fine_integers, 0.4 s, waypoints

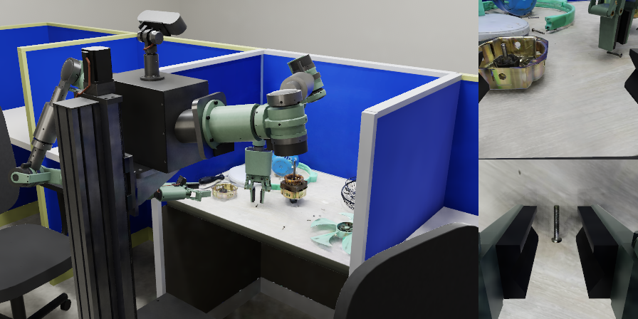R 443 10 30, -1 1 -100, 45 -89 -1, 23. L 297 145 76, 94 -29 -17, -29 -96 1, 73. Camera -1035 -1150 871, 72 61 -34, 65 -76 0
44314,1002,2969,-30465,-7275,90,2255,29726,14525,7641,22438,-3289,18828,7319

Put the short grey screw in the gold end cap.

44182,1072,1298,-30492,-7166,93,2166,29916,14800,7639,22453,-3332,18796,7448
